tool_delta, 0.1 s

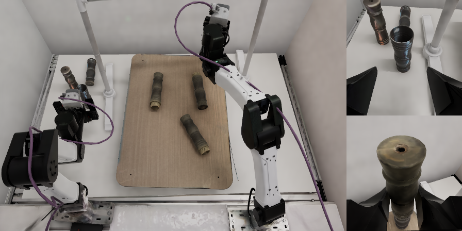R 175 672 763, 30 2 95, 95 -2 -30, 35. L -343 842 530, -12 15 98, 99 0 12, 78. Camera 961, 1 87 50, 100 -1 0

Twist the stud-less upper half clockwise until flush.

R495508499464499501493 L500500500500500500499
